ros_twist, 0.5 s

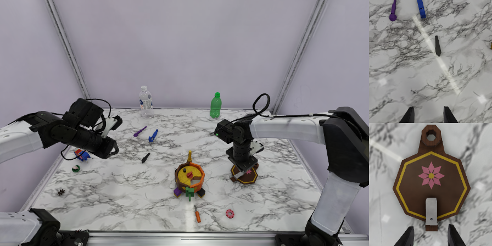R 262 -233 67, 14 -22 -97, -86 -52 0, 32. L 254 256 176, 47 -25 -85, -47 -88 0, 34. Camera -174 1 659, 77 -1 -64, 0 -100 1

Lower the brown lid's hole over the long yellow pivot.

right_twist: {linear: {x: 0.005, y: -0.010, z: -0.046}, angular: {x: 0.00, y: 0.00, z: 0.00}}
right_gripper: {position: 0.032}
left_twist: {linear: {x: 0.000, y: 0.000, z: 0.000}, angular: {x: 0.00, y: 0.00, z: 0.00}}
left_gripper: {position: 0.034}
